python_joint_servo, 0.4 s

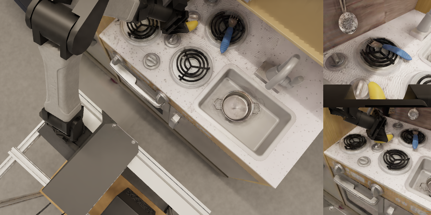R joints 12 120 58 14 47 35, 444 -18 87, 59 -62 -51, -69 -72 7, 24. Camera 96 -237 884, 14 13 -98, 67 -74 0
arm.servo_j([0.202, 2.097, 1.010, 0.245, 0.817, 0.602])
arm.gripper.move(0.024)

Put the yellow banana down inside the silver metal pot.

arm.servo_j([0.176, 1.962, 0.960, 0.180, 0.751, 0.541])
arm.gripper.move(0.000)
